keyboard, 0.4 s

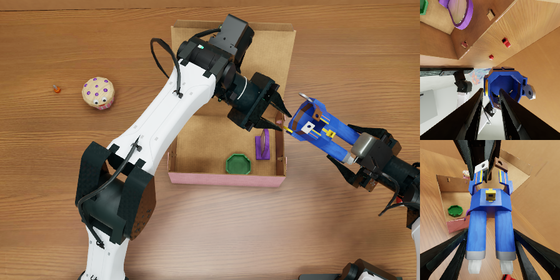R 264 713 259, -66 36 66, 53 -39 75, 65. L 140 686 297, 79 56 -26, 54 -41 74, 25. Camera 902, 0 94 35, 100 0 0

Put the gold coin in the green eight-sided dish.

R> x41 L> d6 f4 s2 x1
